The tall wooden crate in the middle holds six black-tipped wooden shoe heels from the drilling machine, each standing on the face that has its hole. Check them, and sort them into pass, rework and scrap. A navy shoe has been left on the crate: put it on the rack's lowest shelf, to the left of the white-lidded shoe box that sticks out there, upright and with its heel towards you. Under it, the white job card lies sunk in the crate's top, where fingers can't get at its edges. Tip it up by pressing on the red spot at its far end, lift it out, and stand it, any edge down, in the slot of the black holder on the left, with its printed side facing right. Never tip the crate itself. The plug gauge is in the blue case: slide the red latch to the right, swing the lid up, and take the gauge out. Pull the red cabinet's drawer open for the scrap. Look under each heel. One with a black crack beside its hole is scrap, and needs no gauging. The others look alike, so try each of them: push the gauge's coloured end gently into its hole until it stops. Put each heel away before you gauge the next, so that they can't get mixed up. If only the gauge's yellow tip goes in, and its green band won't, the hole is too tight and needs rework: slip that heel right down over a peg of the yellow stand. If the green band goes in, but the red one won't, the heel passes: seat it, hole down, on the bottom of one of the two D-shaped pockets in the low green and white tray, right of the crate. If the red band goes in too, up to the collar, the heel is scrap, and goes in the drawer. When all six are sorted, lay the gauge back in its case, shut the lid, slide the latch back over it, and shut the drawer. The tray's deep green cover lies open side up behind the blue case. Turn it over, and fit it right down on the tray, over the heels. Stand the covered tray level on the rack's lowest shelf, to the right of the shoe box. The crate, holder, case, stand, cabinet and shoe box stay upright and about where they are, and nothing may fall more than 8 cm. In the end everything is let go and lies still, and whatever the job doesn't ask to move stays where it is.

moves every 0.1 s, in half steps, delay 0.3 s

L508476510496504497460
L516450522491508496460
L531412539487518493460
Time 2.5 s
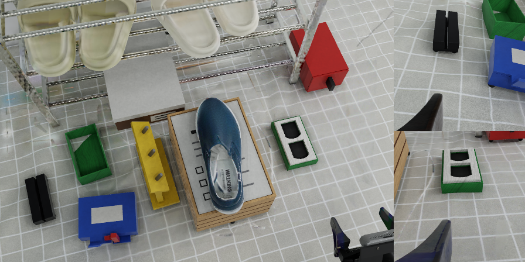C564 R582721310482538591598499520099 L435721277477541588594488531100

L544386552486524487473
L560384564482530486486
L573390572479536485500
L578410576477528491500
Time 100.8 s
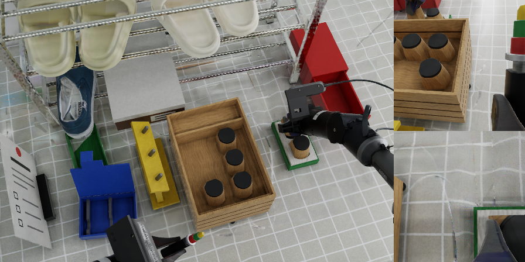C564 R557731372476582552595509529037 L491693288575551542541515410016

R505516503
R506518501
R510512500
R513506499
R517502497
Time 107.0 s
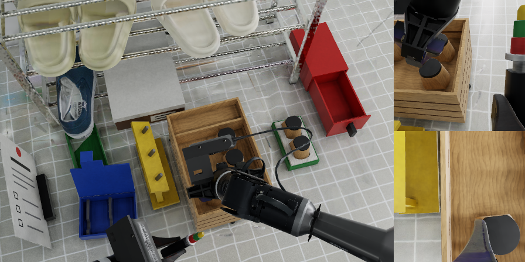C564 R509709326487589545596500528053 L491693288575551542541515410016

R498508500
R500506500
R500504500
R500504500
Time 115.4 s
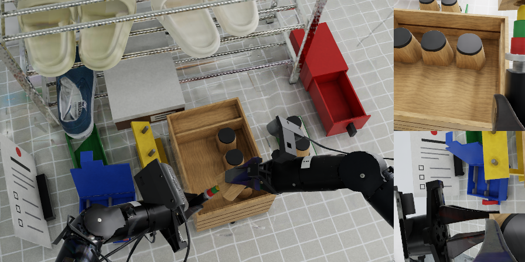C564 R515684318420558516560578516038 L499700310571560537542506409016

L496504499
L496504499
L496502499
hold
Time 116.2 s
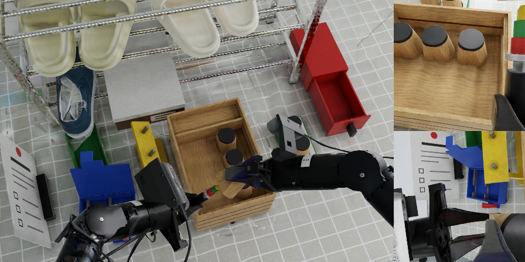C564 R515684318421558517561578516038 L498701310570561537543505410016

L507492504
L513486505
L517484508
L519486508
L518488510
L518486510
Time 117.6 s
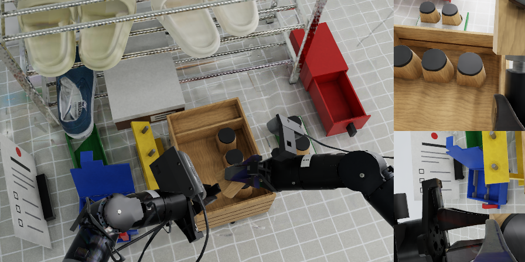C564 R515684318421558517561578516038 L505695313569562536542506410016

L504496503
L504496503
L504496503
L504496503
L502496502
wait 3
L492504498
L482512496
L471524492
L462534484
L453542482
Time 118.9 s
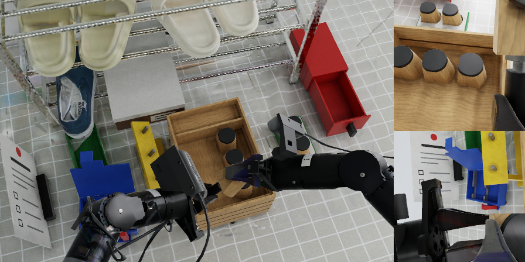C564 R515684319421558518561578516038 L505695313570562536542506410016

L449544479
L448544475
L447544470
R513502517503502496490 L460518447502502498490
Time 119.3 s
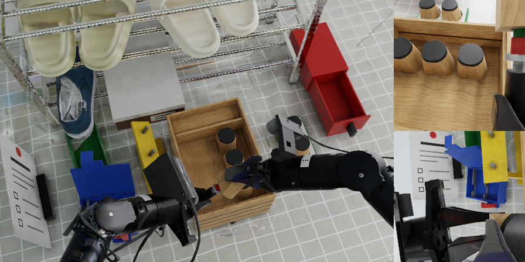C564 R515685318421559517561578515038 L500699312570561537542506409016

R526506532506502493490 L473492423507506495490
R536510544507502487490 L485474407511508494490
R527506536508502489490 L492484429507508495490
R536510544509502486490 L492484431505506495490
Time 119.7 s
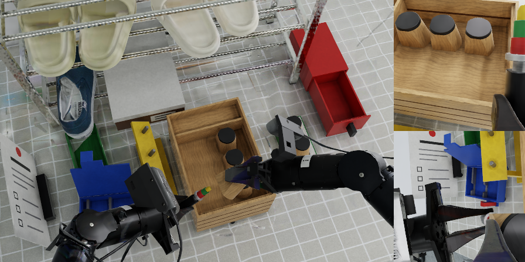C564 R516685319421560516562577515038 L493701307570559541545509411016

R548514555512502482490 L491482425505506495490
R559518570513502478490 L490474412508506493490
R546514555510502482490 L494484429505506495490
R548514555510502482490 L497502454
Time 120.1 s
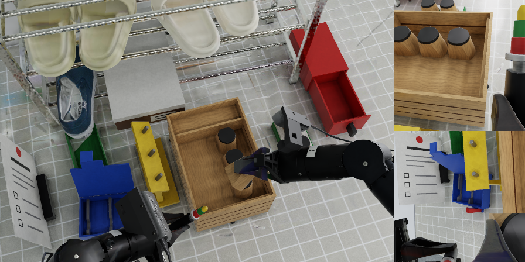C564 R521687324425563518566573516038 L492696299572554544543514411016

R553516558510502480490 L497514475494504499490
R561518568513502478490 L497518483492502500490
R548514553510502482490 L499516485492502500490
R550514555510502482490 L499516485494502501490
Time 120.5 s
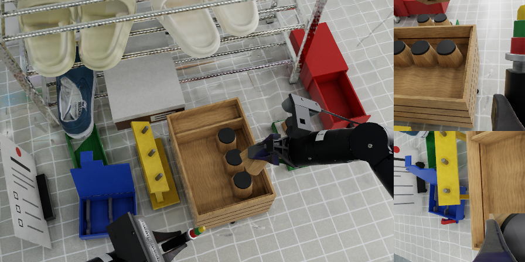C564 R528690332432570521573566519038 L491691291574550545542519411016

R553516560510502480490 L499516485494502501490
R563518570511502476490 L499514487496504501490
R550512553510502482490 L498510491
R552514554510502482490 L499506496
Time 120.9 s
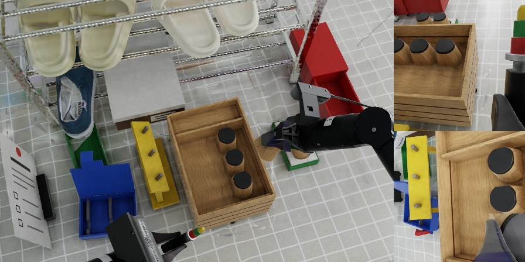C564 R536693341439575524579558521038 L491691290574550545542517411016

R555514559510502480490 L500504498
R565518569511502476490
R552512554510502480490
R552512554510502480490
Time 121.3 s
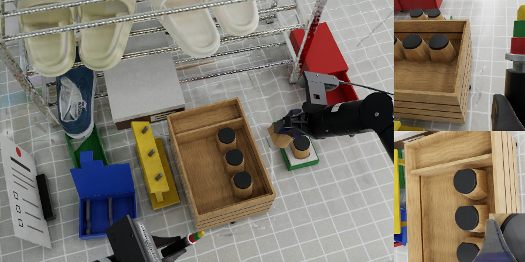C564 R544697351447580528585548522038 L491693289575551543542515410016

R557512559510502480490
R567516571513502476490
R554512554510502482490
R554510556510502480490
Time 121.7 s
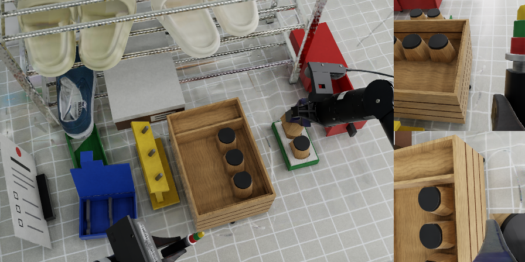C564 R552700359456584531589538524038 L491693289575551543541515410016

R558510563513504478490
R568512574515504477490
R555508559512504480490
R557506561514504481490
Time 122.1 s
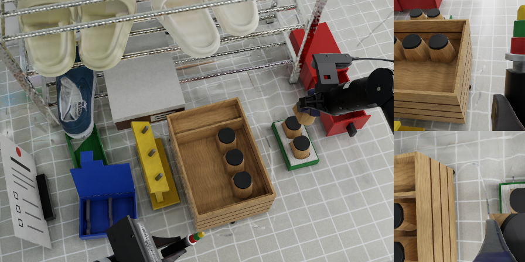C564 R559703366463587533592530525038 L491693289575551543541515410016

R560506566515504479490
R570510576515504477490
R557506561512502480490
R555510561512502482490
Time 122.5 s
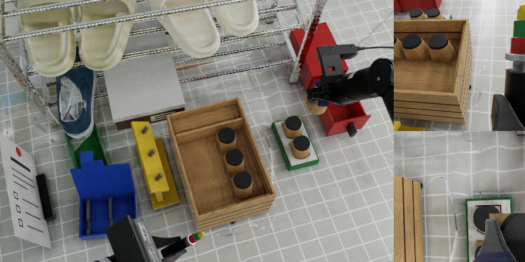C564 R567707375473589537595518525038 L491693289575551543541515410016

R556514565514502482490
R561518572514504481490
R551512560513504484490
R538514551511502488490
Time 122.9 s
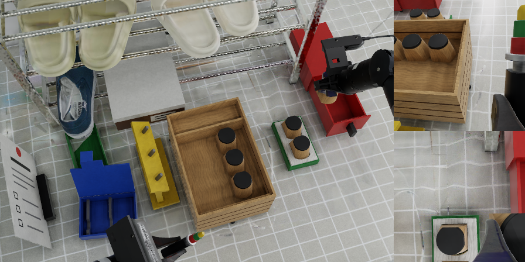C564 R574710383480590539596510525038 L491693289575551543541515410016

R529514545510502492490
R526516542509502494490
R525514538509502496490
R524508534509502496490
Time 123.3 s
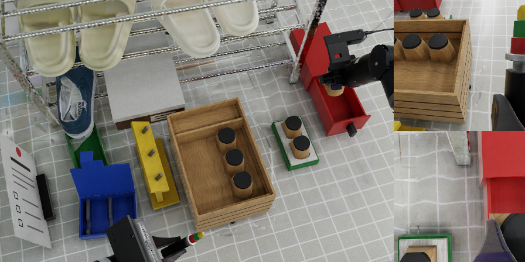C564 R580715390486590542597503525038 L491693289575551543541515410016

R520502531509502496490
R517498528509502498490
R517498526507502497490
R519498526507502497490
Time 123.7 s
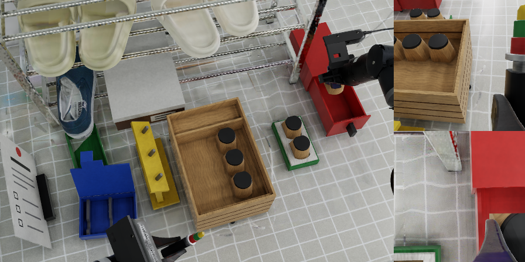C564 R582719394487590542597502525038 L491693289575551543541515410016

R517498526507502497490
R516496520507502497490
R515492515507502497490
R514488513509502498490
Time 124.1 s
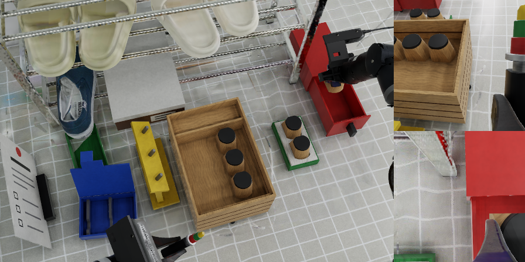C564 R583722397488590542597501525038 L491693289575551543541515410016

R512486513509502498490
R512488513507502497490
R511490508505502497490
R507490506
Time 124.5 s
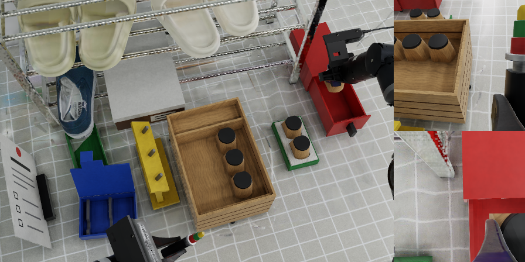C564 R583722398488589543597501525038 L491693289575551543541515410016

R505494505
R504494503
R502496502
hold
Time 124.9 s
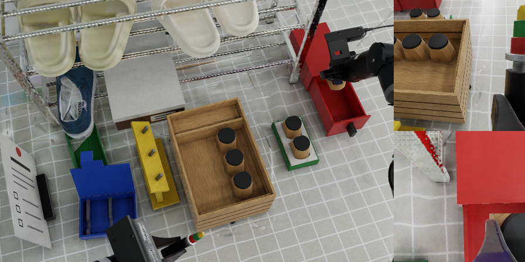C564 R584721398489589544597500524038 L491693289575551543541515410016

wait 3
R498512500
R498524500
R498548502
R496568499498498500490
R496582501
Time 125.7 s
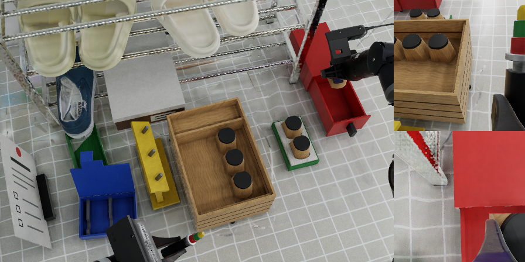C564 R584721399490588546597499524038 L491693289575551543541515410016

R494586501
R488570510498496502490
R482552517
R483532513500496502514
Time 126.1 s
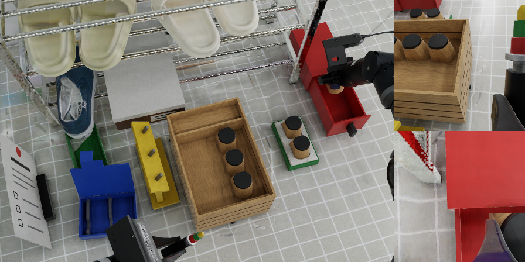C564 R585730400491588546597498523038 L491693289575551543541515410016

R484514507500496502511
R485506503500496502510
R490506500
R490508498
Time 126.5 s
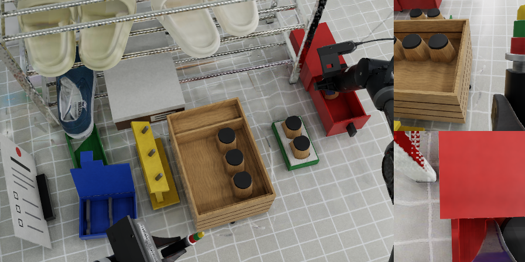C564 R585737401491589545597498524043 L491693289575551543541515410016

R491510496
R496490491
R501468484
R494430468
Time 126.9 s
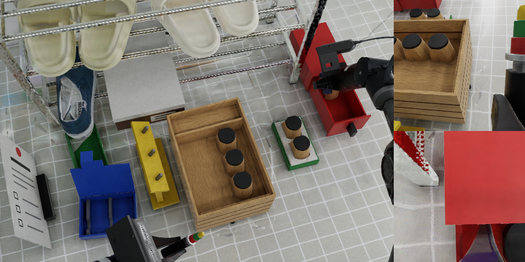C564 R584737402490588546597498525048 L491693289575551543541515410016

R489396457
R480376449
R473372443
R450388436498500500506
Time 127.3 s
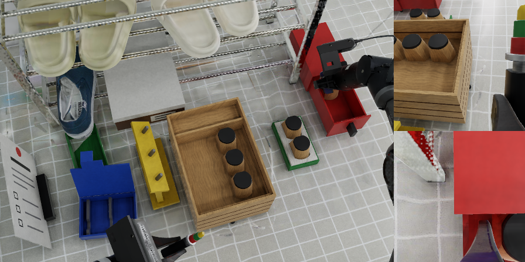C564 R583732400489588545597499526048 L491693289575551543541515410016

R431404430498500500506
R422440435
R423472439
R428494444
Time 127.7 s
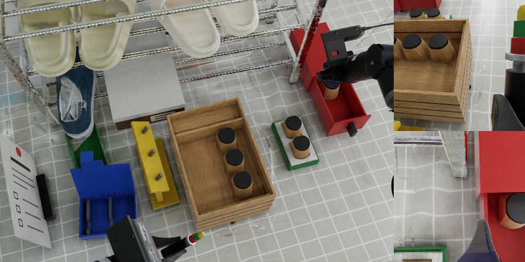C564 R575709391487588546597500526053 L491693289575551543541515410016

R455502460
R456500464
R451496463500502498500
R437496458
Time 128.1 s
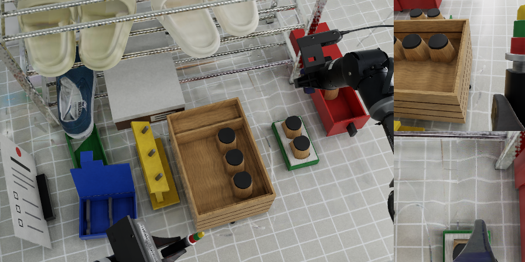C564 R561706382487588545596500527053 L491693289575551543541515410016

R452496467
R452496467
R448496467502500498500
R437494460
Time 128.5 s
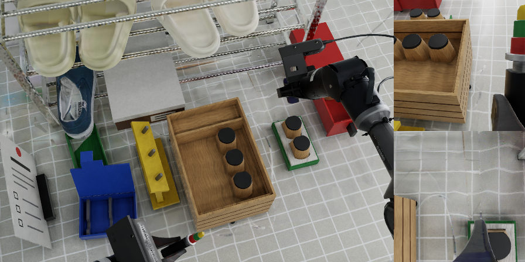C564 R552706376487589544596500528053 L491693289575551543541515410016

R453494470
R454496468
R448496465
R439496459500502498500
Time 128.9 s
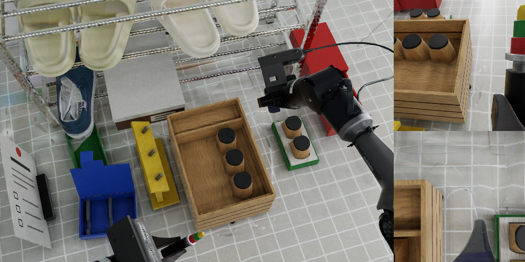C564 R541706371486588545596500529053 L491693289575551543541515410016

R456496468
R456496468
R451496469
R448498467
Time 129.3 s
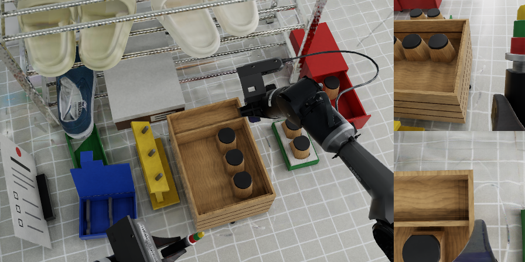C564 R532706366486588545596500529053 L491693289575551543541515410016

R453502470
R468514477498502498500
R481522486
R486526491
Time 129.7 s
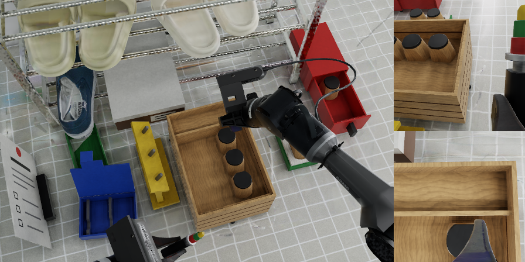C564 R523705361486588545595500530053 L491693289575551543541515410016

R487526493
R491524494
R493520494
R495518495
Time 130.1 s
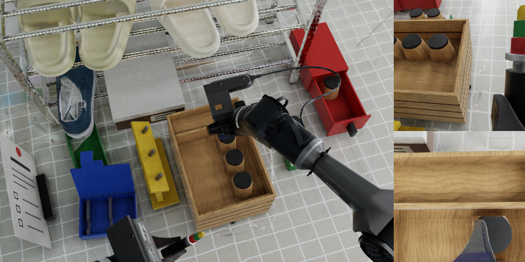C564 R517707357485588545596501529053 L491693289575551543541515410016

R495518497
R495520497
R498516498
R502512498
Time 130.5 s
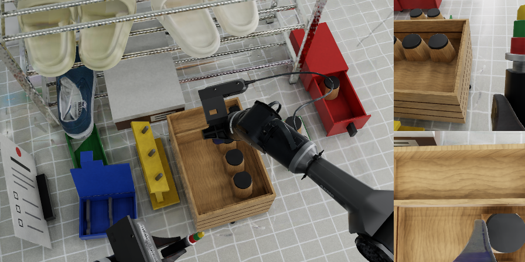C564 R515709356485588545596501529053 L491693289575551543541515410016

R504508501
R505508503
R506506501
R506506501
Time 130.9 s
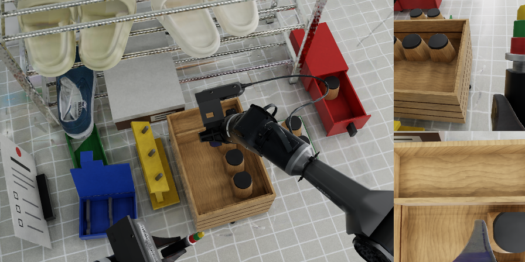C564 R514710356486588545596501529053 L491693289575551543541515410016

R504504501
hold
hold
hold
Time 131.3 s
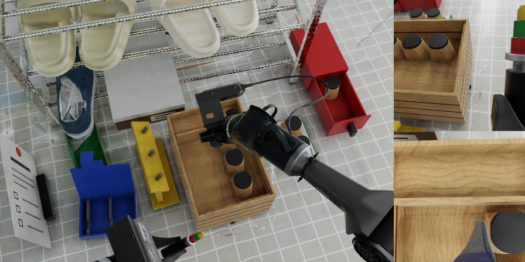C564 R515711356487588545596499529053 L491693289575551543541515410016

R500512500
R500522500
R500538500
R500548502
R498550502
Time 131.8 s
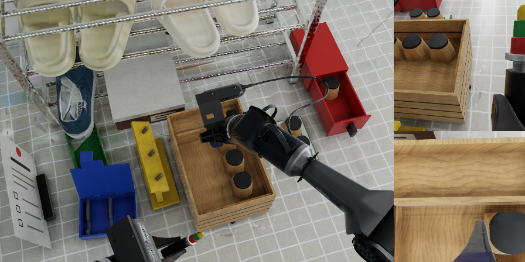C564 R515712356487588545596499529053 L491693289575551543541515410016

R498548502
R498530502
R498512502
hold
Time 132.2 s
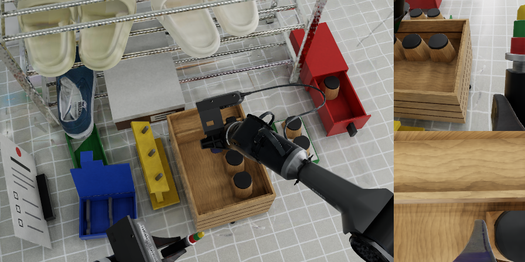C564 R515720356488589545596499529053 L491693289575551543541515410016

hold
R500498500500498500460
R500498500500498500460
R500498500500498500460
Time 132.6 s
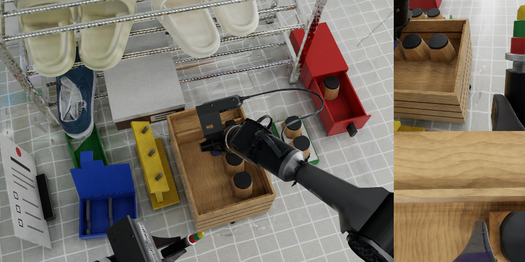C564 R515723356488588545596499529053 L491693289575551543541515410016

R500498500500500500463
R500498500500500500463
R500498500500500500463
R500476500
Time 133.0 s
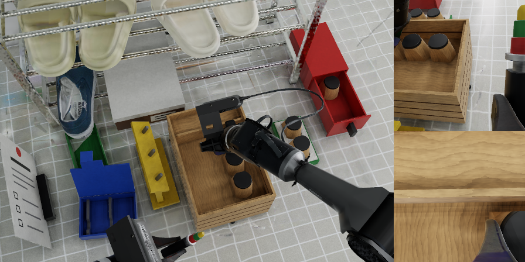C564 R515723356487588545596499529038 L491693289575551543541515410016

R502452500
R504426499500500502490
R505408495499502506490
R508412493499502506490
R509420477492502519490
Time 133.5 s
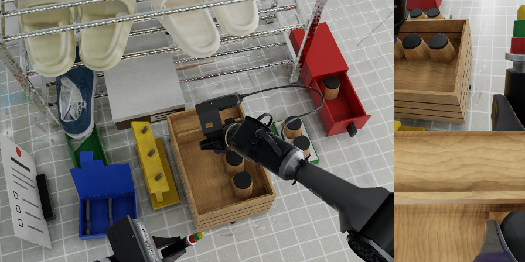C564 R515718356488588545595498530038 L491693289575551543541515410016

R510430461485500532490
R509442449481500543490
R508454442480498547490
R504462442480498549490
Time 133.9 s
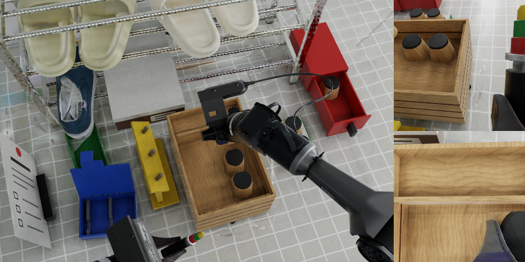C564 R516706354481588543595507529038 L491693289575551543541515410016

R501462445481498549490
R499458445481498549490
R501456447481498549490
R501456447481498549490
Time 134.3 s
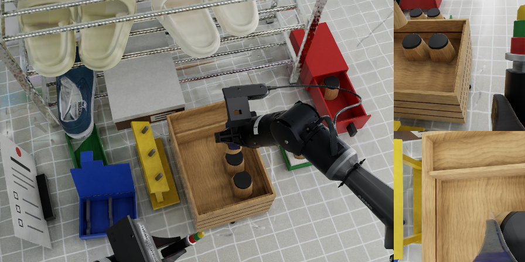C564 R517700346461586533591530528038 L491693289575551543541515410016

R501456445483498550490
R501454445483498552490
R501452447483500552490
R501452447481500551490 L518492522497500493490
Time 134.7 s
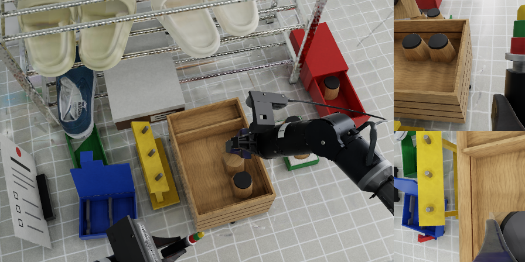C564 R518695335438575522578558523038 L491693289575551543541515410016

R501456447482498547490 L533486540497500487490
R499466457487496534490 L532482541499500487490
R499470467490496527490 L529480547499498485490
R499476473494496521490 L527482545499500485490
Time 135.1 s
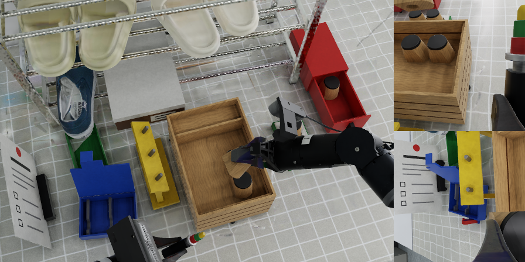C564 R519689328422560518563576516038 L492693289575550542540515410016

R499478475494496519490 L528478541499500485490
R499480475494496517490 L525480536501500488490
R498480479495496515490 L520484531500500490490
R499482484495498513490 L517486526500500492490
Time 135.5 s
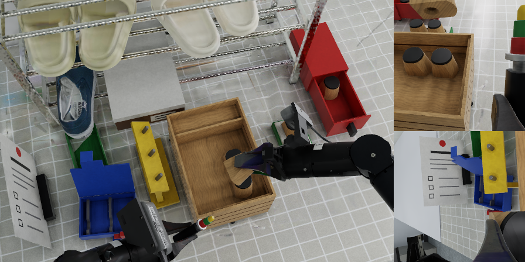C564 R519686324415550515552585512038 L497692295579547541541510409016

R499484484496498511490 L515486524499500494490
R499484484496498511490 L516486522499500494490
R499484484496496511490 L516488522500500492490
R499484485498496512490 L516488522500498492490
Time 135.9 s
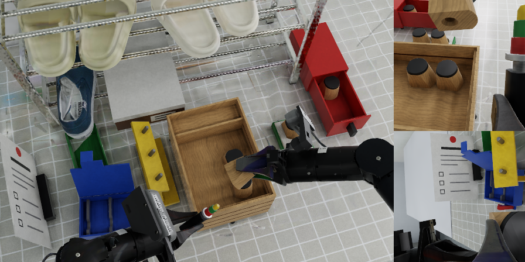C564 R519685322412545513546588510038 L499690300580543541542507410016

R499486487498496510490 L513490517
R498486489498498508490 L508490512
R500488492 L506492509
R500488492 L505492507
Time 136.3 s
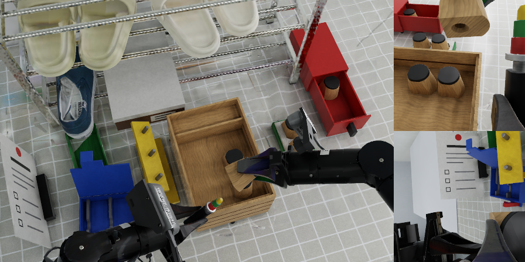C564 R519684321410542512544590509038 L501690302581542541542506410016

R499488494 L505492507
R497490493 L505492507
R499494496 L505494507
R500496498 L503496505
